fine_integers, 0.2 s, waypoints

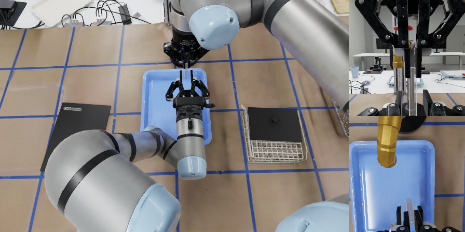R 603 -45 243, 0 0 -100, 1 -100 0, 10. L 591 -44 201, 100 1 0, 1 -100 0, 31. Camera 176 -17 806, 41 2 -91, -2 -100 -3
60316,-4460,24279,31409,100,78,1032,59138,-4423,20129,-22242,-148,-22144,3069

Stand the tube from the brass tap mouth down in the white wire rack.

60308,-4465,24270,31411,97,83,0,55062,-1935,20101,-22681,-471,-21949,3028
